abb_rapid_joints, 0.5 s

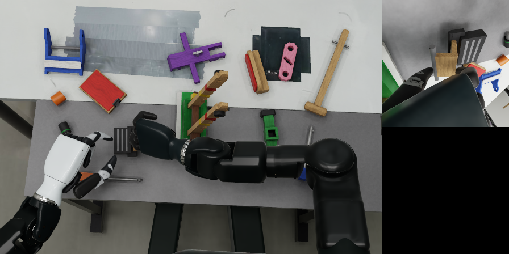R joints -69 -14 88 3 -72 7 16, 409 146 57, 42 36 -84, -4 93 37, 34, tips -11 67 197, -5 118 195, -15 81 136, -37 91 130, -58 103 126. L joints -1 56 -29 -29 12 12 19, 356 205 120, 33 -89 -32, 88 17 43, 32, tips 17 55 192, 26 140 188, 33 95 136, 54 101 128, 77 112 122. Camera 129 26 1140, 26 1 -96, 3 -100 0
T_ROB_R: MoveAbsJ [-68.6,-13.5,87.6,2.7,-72.2,7.3,15.7], vmax, fine, tool0;
T_ROB_R: g_MoveTo 33.6;
T_ROB_R: Set_thumb [-10.7,67.3,197.0];
T_ROB_R: Set_index [-4.6,117.7,195.5];
T_ROB_R: Set_middle [-15.0,80.9,136.0];
T_ROB_R: Set_ring [-36.7,90.7,129.6];
T_ROB_R: Set_little [-57.8,103.0,125.8];
T_ROB_L: MoveAbsJ [-0.7,56.4,-28.6,-29.2,12.4,12.4,18.5], vmax, fine, tool0;
T_ROB_L: g_MoveTo 32.1;
T_ROB_L: Set_thumb [16.9,55.5,191.6];
T_ROB_L: Set_index [26.4,140.5,187.6];
T_ROB_L: Set_middle [32.6,94.6,135.6];
T_ROB_L: Set_ring [54.4,101.1,127.6];
T_ROB_L: Set_little [76.6,111.8,121.9];

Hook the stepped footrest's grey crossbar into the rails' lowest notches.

T_ROB_R: MoveAbsJ [-53.0,-16.3,74.6,1.3,-66.9,11.0,6.9], vmax, fine, tool0;
T_ROB_R: g_MoveTo 0.0;
T_ROB_L: g_MoveTo 36.8;
T_ROB_L: Set_thumb [17.0,55.7,191.7];
T_ROB_L: Set_index [26.4,140.0,187.6];
